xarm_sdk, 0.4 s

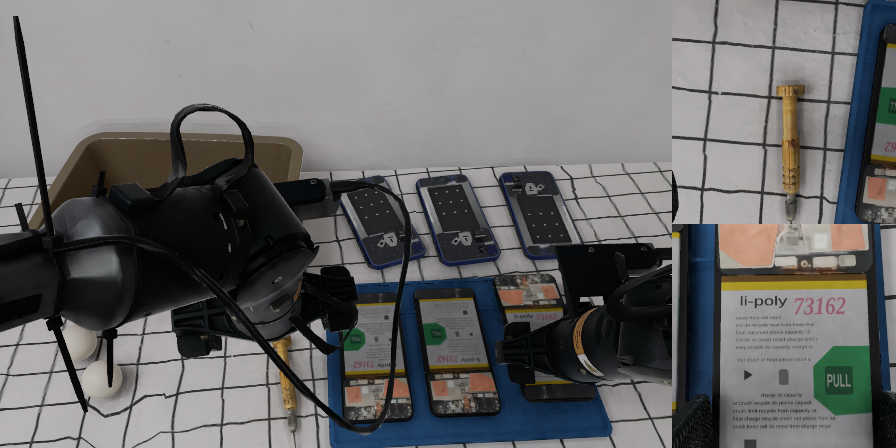R 316 -191 40, 45 0 -89, 1 -100 1, 69. L 305 86 119, 34 6 -94, 17 -99 0, 93. Camera 17 20 554, 69 1 -72, -1 -100 -2
right.set_servo_cartesian([315.8, -190.9, 40.1, 179.3, -26.6, 1.0])
right.set_gripper_position(590)
left.set_servo_cartesian([305.5, 86.2, 119.0, 179.8, -20.4, 10.0])
left.set_gripper_position(792)

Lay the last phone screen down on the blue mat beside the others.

right.set_servo_cartesian([312.8, -189.0, 19.5, 179.5, -26.2, 2.1])
right.set_gripper_position(242)
left.set_servo_cartesian([305.5, 90.0, 114.3, 181.1, -20.8, 9.5])
left.set_gripper_position(798)
